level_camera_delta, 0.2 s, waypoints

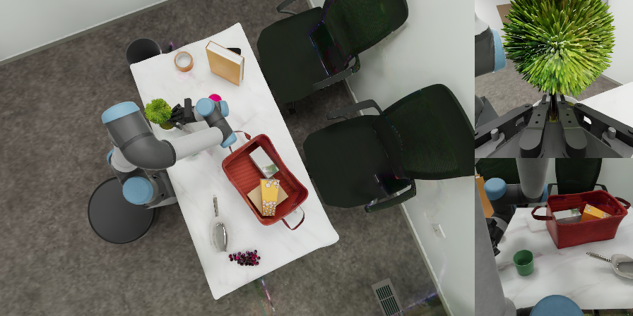R -335 1397 337, -96 26 -10, -6 16 99, 6. Camera 1508, 0 99 11, 100 0 0

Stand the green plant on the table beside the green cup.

R501503500500500500495
